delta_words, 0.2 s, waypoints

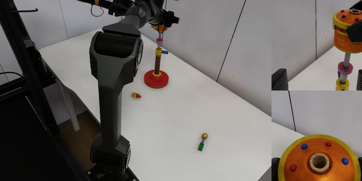R 100 377 797, 35 49 79, 91 2 -41, 65. L -10 375 878, 95 20 -22, -22 0 -97, 59. Camera 702, 0 69 72, 100 0 0

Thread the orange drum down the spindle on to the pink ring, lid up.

R right 1 down 15 away 3 tipaway 0 close 10 L right 0 tipaway 0 open 1
